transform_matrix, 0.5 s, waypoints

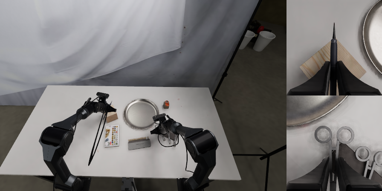R 323 -168 41, 31 8 -95, 28 -96 0, 11. L 451 186 122, 53 -15 -83, -27 -96 0, 9. Camera -117 -53 956, 63 0 -78, 0 -100 0
right matrix: 0.909 0.277 0.310 0.323 0.263 -0.961 0.085 -0.168 0.322 0.005 -0.947 0.041; gripper: 0.011
left matrix: 0.804 -0.271 0.529 0.451 -0.225 -0.963 -0.151 0.186 0.550 0.002 -0.835 0.122; gripper: 0.009

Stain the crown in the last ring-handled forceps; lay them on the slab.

right matrix: 0.899 0.302 0.317 0.325 0.282 -0.953 0.108 -0.177 0.335 -0.008 -0.942 0.033; gripper: 0.000
left gripper: 0.000
